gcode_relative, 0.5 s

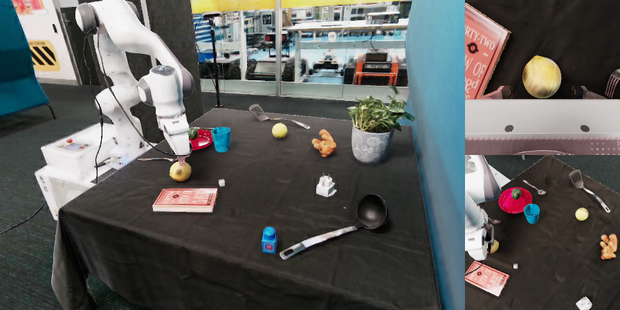R 445 -229 93, 0 1 -100, -77 64 1, 79. Camera 1011 -907 527, -42 78 -46, 90 44 -7

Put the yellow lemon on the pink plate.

G91 G1 X0.0 Y0.0 Z-42.4 A0.0 B0.0 C0.0 S79.7
